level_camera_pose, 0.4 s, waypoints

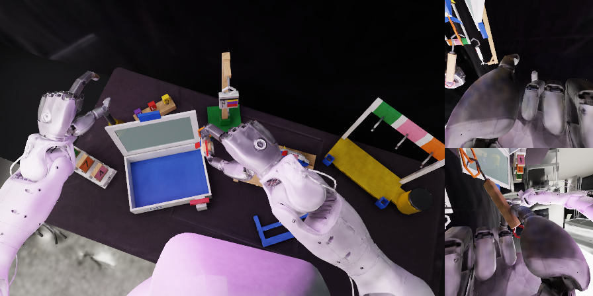R -34 668 244, -69 65 32, 10 52 -85, 17, tips -48 -81 193, -45 -107 194, -27 -77 97, -7 -80 91, 11 -88 81. L -300 721 407, 58 34 74, -34 -73 60, 49, tips -53 66 196, -52 124 196, -27 77 97, -6 80 92, 12 87 83. Camera 1032, 0 94 34, 100 0 0
R492667311431565532510552415017t500500500i500500500m500500500r500500500l500500500 L425680352558534574466427560049t500500500i500500500m500500500r500500500l500500500

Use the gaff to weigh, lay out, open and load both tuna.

R497667312431565532510552415000 L425680352558534574466427560050
